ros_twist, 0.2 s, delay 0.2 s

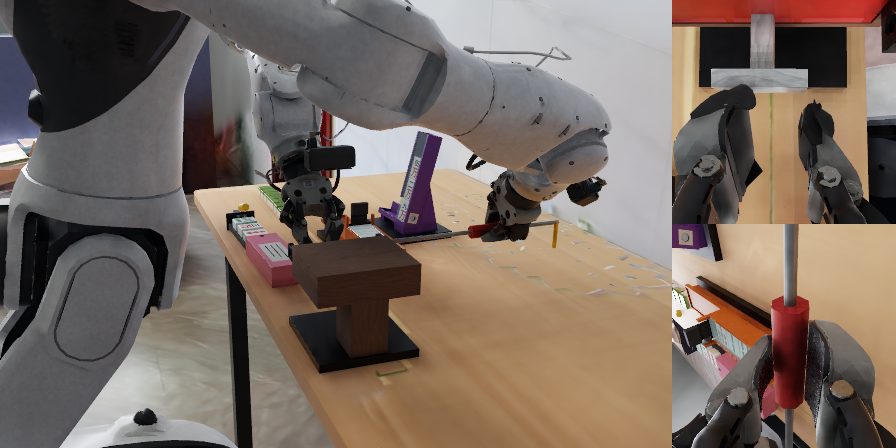R 486 -200 115, 12 70 -70, -1 -71 -71, 18. L 230 -143 95, -1 -72 -69, -100 2 -1, 23. Camera -75 -1043 442, 33 89 -31, 94 -34 0

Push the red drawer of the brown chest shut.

right_twist: {linear: {x: -0.082, y: 0.001, z: 0.001}, angular: {x: 0.00, y: 0.00, z: 0.00}}
right_gripper: {position: 0.000}
left_twist: {linear: {x: 0.000, y: -0.002, z: 0.000}, angular: {x: 0.00, y: 0.00, z: 0.00}}
left_gripper: {position: 0.024}
